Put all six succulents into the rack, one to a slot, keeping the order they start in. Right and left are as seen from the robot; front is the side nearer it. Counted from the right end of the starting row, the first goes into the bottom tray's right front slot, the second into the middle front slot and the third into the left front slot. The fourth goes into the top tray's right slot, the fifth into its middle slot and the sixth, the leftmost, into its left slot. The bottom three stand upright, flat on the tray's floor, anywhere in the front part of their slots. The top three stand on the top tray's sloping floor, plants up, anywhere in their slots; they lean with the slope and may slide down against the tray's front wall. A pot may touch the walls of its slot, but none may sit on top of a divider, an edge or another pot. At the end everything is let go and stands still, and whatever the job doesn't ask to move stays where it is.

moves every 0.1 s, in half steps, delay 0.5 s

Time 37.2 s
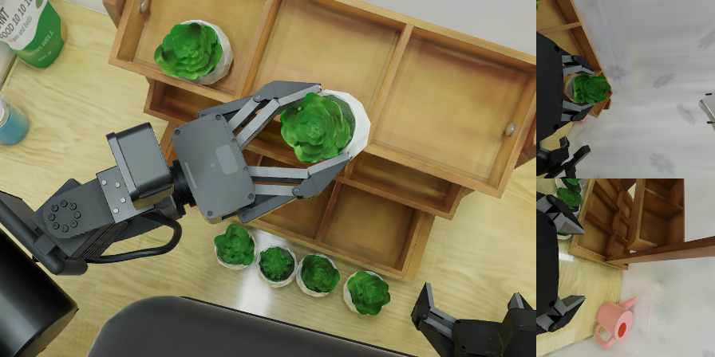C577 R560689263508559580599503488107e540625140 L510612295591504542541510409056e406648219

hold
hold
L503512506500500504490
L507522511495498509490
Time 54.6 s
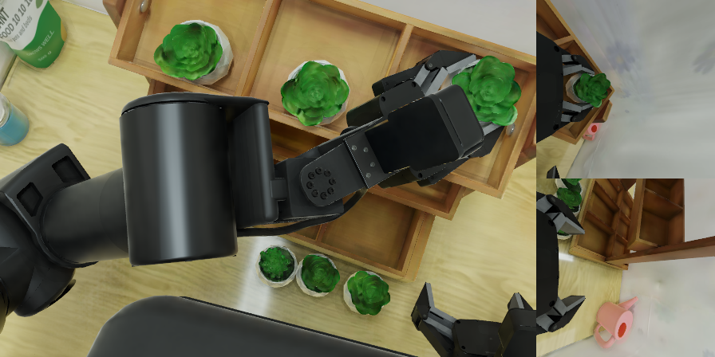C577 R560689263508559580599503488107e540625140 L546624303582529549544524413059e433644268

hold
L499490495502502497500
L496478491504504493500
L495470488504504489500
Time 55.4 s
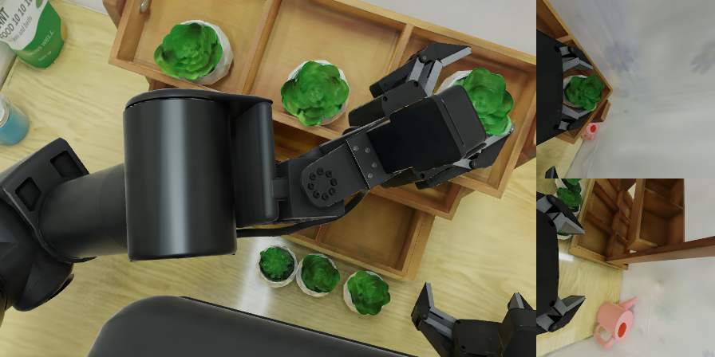C577 R560689263508559580599503488107e540625140 L546622303583528549543524413075e432643269

L493472492505504491500
L494470490506504490500
L494470490506502490500
L495474488505502491500
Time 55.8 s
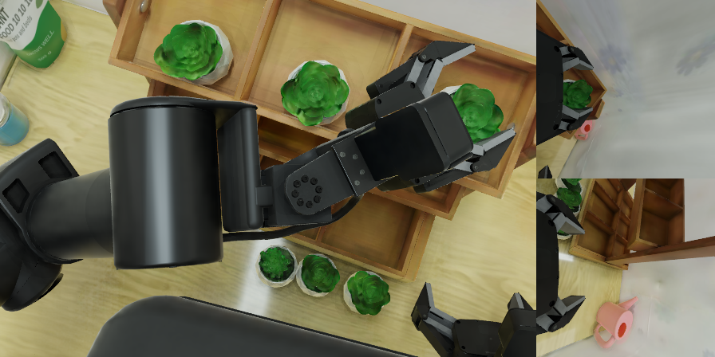C577 R560689263508559580599503488107e540625140 L546618301585521548543523413075e429643269

L496486491503502495500
L498496496
hold
hold
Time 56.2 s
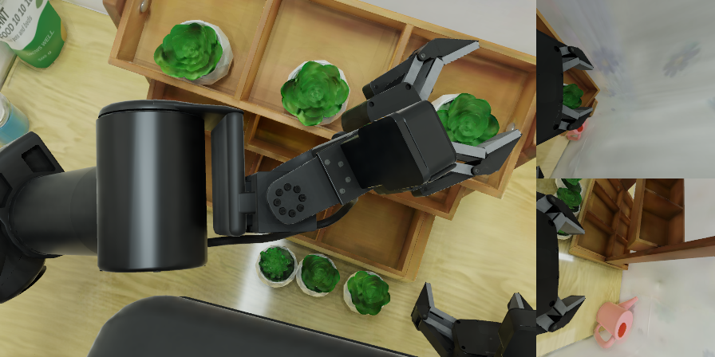C577 R560689263508559580599503488107e540625140 L545612299587514547543524413075e425641271

hold
L500498496498502496500e499504495
L503496488492506491500e496512479
L503496479487510483500e490524457
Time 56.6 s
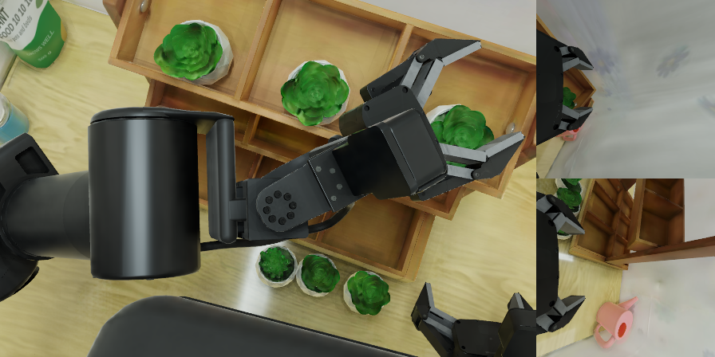C577 R560689263508559580599503488107e540625140 L544609298588510547543524413075e424641270

L499492474483512477500e485532434
L491492467479514472500e481538413
L482488464480516467500e477536396
L469488461483516465500e471530382
L458492460489514466500e469520374
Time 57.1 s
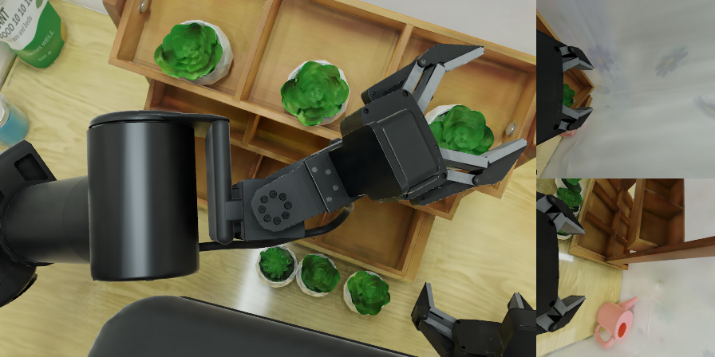C577 R560689263508559580599503488107e540625140 L545608296590507543541519411075e423643267

L451496458494512471500e468510371
L447502456498510476500e471498375
L445506455504508481500e471488382
L449512452505506487500e473482394
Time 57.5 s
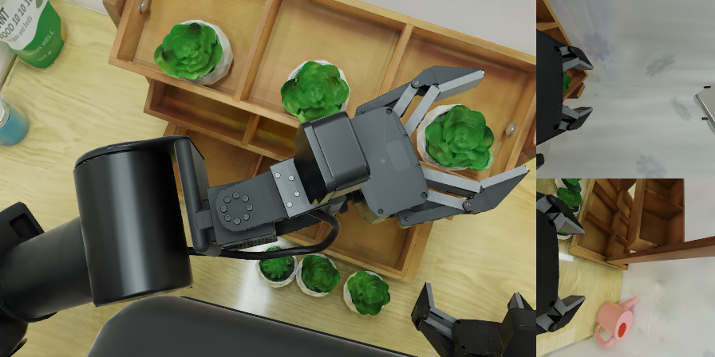C577 R560689263508559580599503488107e540625140 L543604288595491531531501405075e419649250

L456512456505506491500e477478411
L468510463503504495500e484480435
L479506481502502497500e491486460
L492504493e498494483
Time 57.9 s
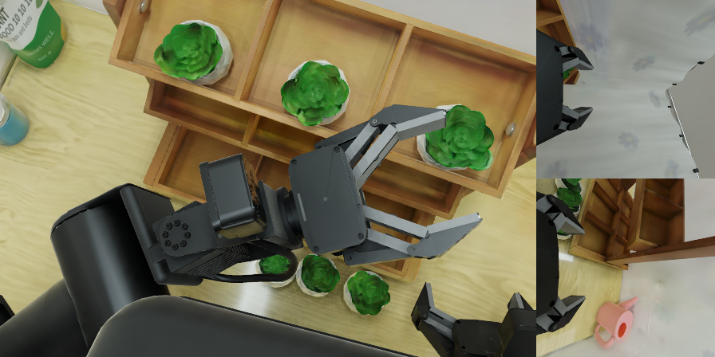C577 R560689263508559580599503488107e540625140 L533602278593471521521496402075e413651227

L498502503
hold
hold
hold
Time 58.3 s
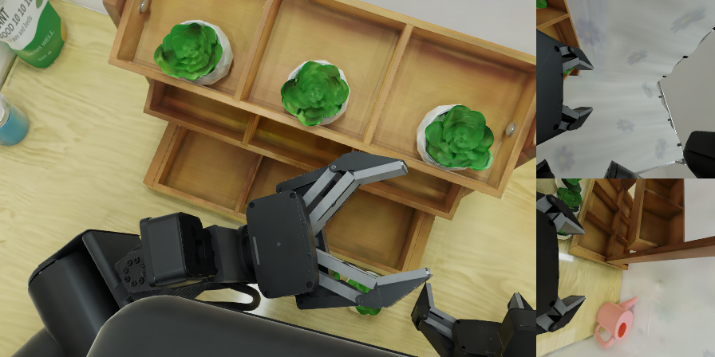C577 R560689263508559580599503488107e540625140 L525603270592465515516499401075e408647211

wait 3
L502542513496494511500e495494488
L497650537483480538500e481480461
L469784547466466571500e466458432
L469708521476478551500e472468449
L429740491473478558500e468456443
L368812468470470584500e462440430
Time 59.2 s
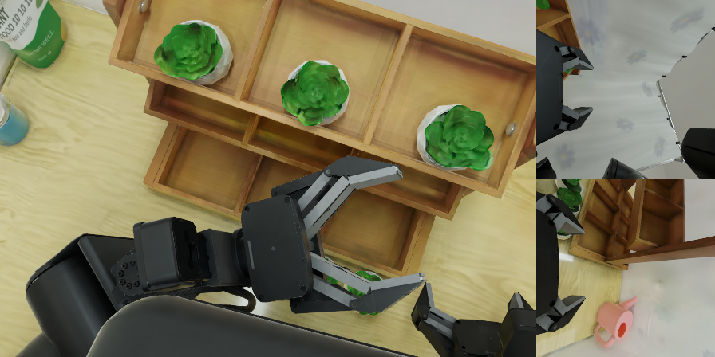C577 R560689263508559580599503488107e540625140 L525605270593465516516500401075e408646208

L397728459472482560500e471454451
L397664443480490546500e476460461
L404632454488490541500e482466471
L439586462488494525500e488478481
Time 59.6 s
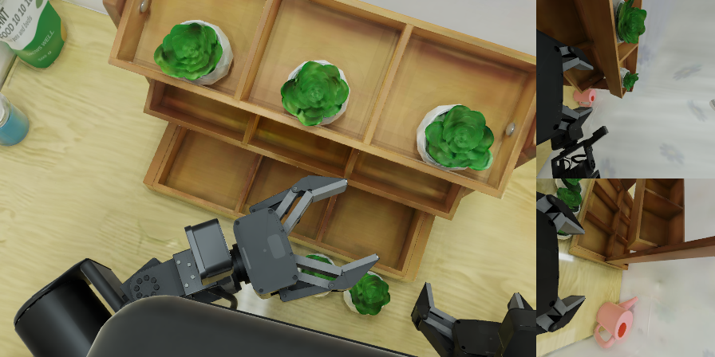C577 R560689263508559580599503488107e540625140 L519647277593505536536494407075e403641199

L485516489
hold
hold
hold
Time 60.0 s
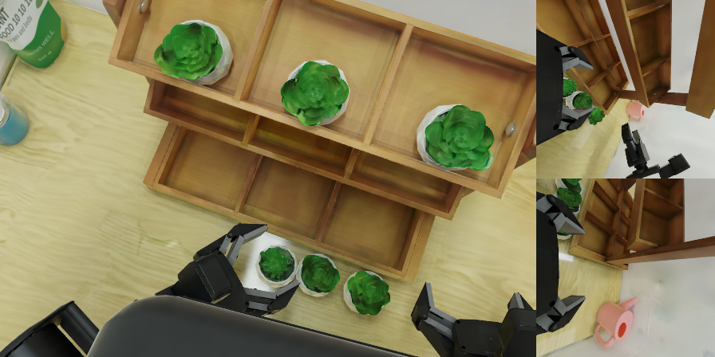C577 R560689263508559580599503488107e540625140 L497691270576548543550499413075e399633190

hold
L503512502
L505522503
L510530503
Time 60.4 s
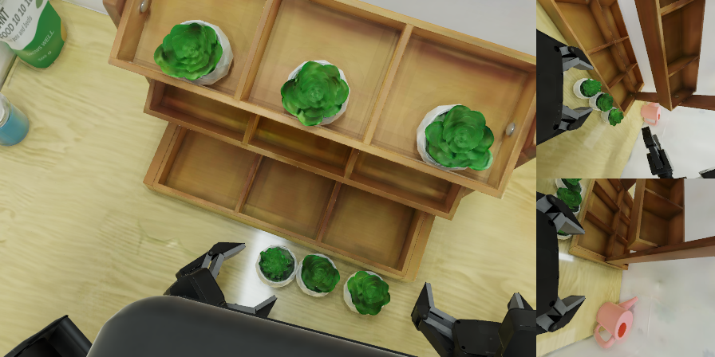C577 R560689263508559580599503488107e540625140 L493698267572554543551500414075e397630188

L510524503
L509524505
L510526506e502516520
L511528504e503518523
L511528504
L509526505
